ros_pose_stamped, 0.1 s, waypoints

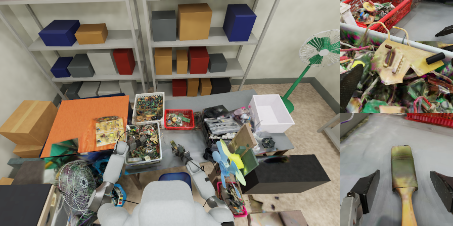R 632 -53 21, 80 38 -47, 43 -90 0, 67. L 639 130 138, 48 -71 -52, -83 -56 -1, 100. Camera -49 -17 1344, 63 0 -78, -2 -100 -2
right_pose: {position: {x: 0.6321, y: -0.0532, z: 0.0209}, orientation: {x: -0.836, y: -0.186, z: -0.504, w: 0.114}}
right_gripper: {position: 0.0672}
left_pose: {position: {x: 0.6390, y: 0.1295, z: 0.1380}, orientation: {x: 0.768, y: -0.410, z: 0.436, w: 0.229}}
left_gripper: {position: 0.1004}

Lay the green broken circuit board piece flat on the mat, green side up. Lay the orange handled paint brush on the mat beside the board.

right_pose: {position: {x: 0.6364, y: -0.0535, z: 0.0092}, orientation: {x: -0.836, y: -0.187, z: -0.502, w: 0.113}}
right_gripper: {position: 0.0664}
left_pose: {position: {x: 0.6412, y: 0.1272, z: 0.1314}, orientation: {x: 0.770, y: -0.407, z: 0.437, w: 0.227}}
